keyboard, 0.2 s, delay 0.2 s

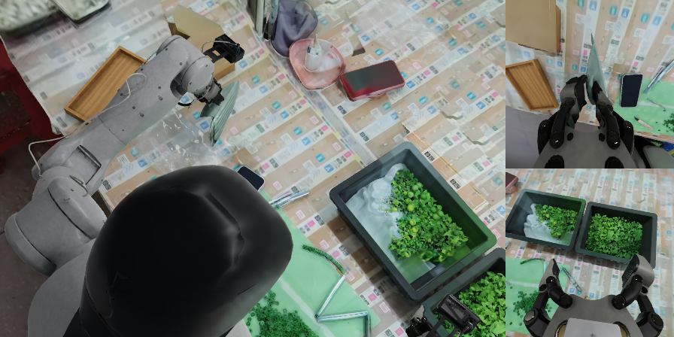R 374 1212 240, 57 58 58, 73 -3 -68, 121. L -92 1273 798, 18 94 28, 73 6 -68, 9. Camera 1451, 0 90 43, 100 0 0

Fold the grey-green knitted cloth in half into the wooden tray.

L> a27 r2 w1 e1 j1 x9
